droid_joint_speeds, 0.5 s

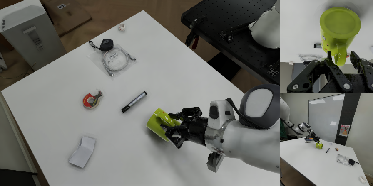R joints 64 59 -54 -113 -3 145 106, 614 -9 105, 15 -70 -70, 98 19 2, 45. Camera 811 75 691, -30 -34 -89, -75 66 0

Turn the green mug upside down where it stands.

[0.00, 0.00, 0.01, 0.00, -0.01, 0.00, 0.01, 0.48]
